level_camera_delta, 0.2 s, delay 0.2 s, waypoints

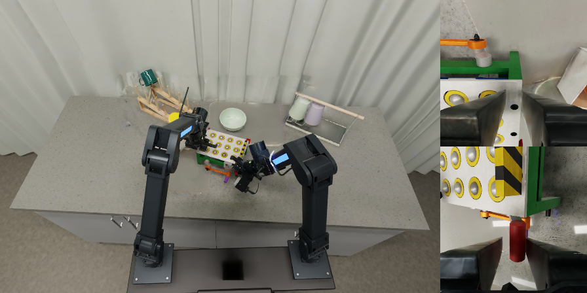R 66 948 516, -57 78 28, 74 63 -26, 27. L -94 937 619, 5 98 17, -95 -1 32, 18. Camera 1059, 0 83 56, 100 0 0

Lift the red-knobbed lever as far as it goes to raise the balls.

R492488506498500489499 L499510492497500499499
